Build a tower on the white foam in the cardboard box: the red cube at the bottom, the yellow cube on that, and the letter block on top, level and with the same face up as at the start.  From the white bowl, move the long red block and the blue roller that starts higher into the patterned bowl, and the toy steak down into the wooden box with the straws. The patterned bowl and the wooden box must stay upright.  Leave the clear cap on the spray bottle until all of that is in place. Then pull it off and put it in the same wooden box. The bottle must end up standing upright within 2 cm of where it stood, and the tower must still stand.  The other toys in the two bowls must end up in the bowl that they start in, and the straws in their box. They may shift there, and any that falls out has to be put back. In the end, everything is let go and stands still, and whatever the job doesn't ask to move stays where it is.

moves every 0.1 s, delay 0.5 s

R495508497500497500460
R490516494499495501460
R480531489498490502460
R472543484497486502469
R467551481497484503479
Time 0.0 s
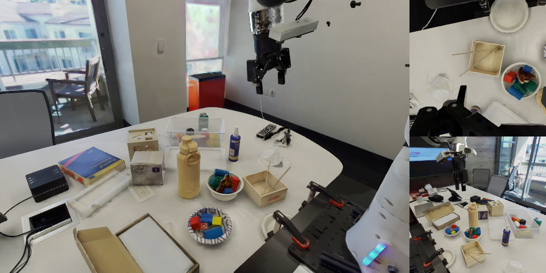C528 R551549414524597499417520448088e607450324

R464555479496483503489
R464555479495482504500
R464555479495482504500
R464554480495482504500
R464554480495483504500
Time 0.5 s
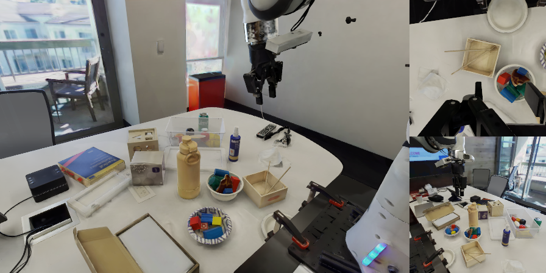C528 R545559410524597501423519439046e604450327

R463555479495483504500
R463555479495483503500
R463555479495482503500
R463555480496482503500
R463556482496482503500
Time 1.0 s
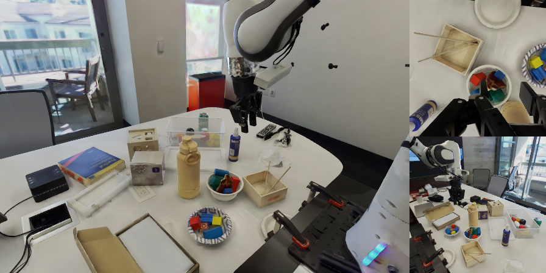C528 R532581402520598502440514421044e595451336

R463556484496482503500
R462556486497481503500
R461556487497481502500
R460557486497481502500
R459558486497481502500
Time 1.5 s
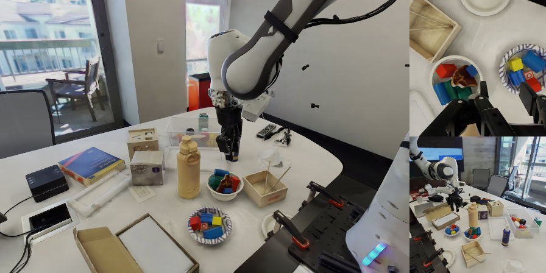C528 R520601393515599500458507410044e582455347

R459558486497481503500
R459559486497481503500
R463553488497483503500
R467547490498485502500
R474535496499489502500
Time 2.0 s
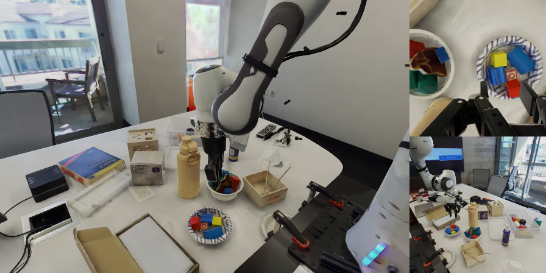C528 R509618386512599500476503403044e568463357

R479524500500491502500
R486514504501494501500
R490507505501496501500
R493503506502497501500
R494501505502497501500
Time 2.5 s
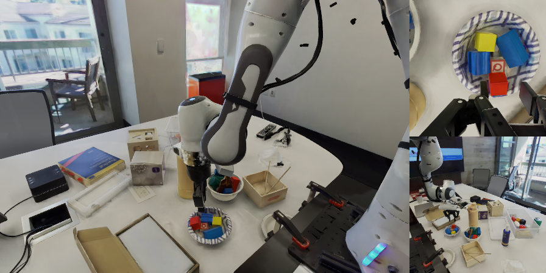C528 R499636379510599497494497400044e556474365

R495501505502497501500
R495501505502497501500
R496502505
R498502503
R499502502
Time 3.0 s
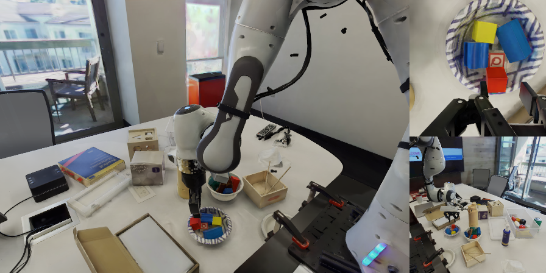C528 R496639379510599496497497400044e552479367

hold
hold
hold
hold
hold
